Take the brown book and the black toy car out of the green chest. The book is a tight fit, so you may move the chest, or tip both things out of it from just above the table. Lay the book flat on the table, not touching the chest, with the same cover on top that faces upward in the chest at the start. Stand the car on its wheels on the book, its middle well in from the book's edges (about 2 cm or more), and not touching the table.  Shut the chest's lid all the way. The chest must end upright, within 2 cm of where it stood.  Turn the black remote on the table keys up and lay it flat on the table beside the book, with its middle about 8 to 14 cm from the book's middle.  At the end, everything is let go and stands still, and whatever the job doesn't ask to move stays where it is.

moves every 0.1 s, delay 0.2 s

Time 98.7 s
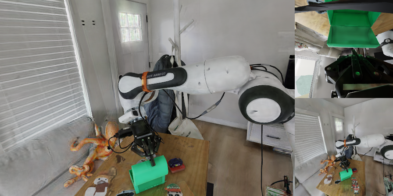C521 R499614367529570435591501541000e580545361

R494508525506504501500
R490511532510503503500
R487513537514502505500
R489511528512501505500
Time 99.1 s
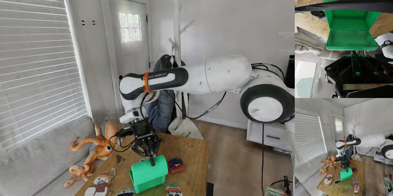C521 R499615370527573437592500539000e581544360

R489513524513501505500
R491513521514501505500
R492513520515501505500
R497509511511501504500
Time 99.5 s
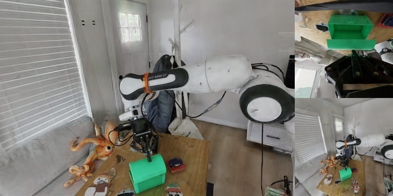C521 R495619379522582447592500539000e581544360

R500508507509501504500
R503508506509502504500
R505509506509502504500
R506509504508502504500
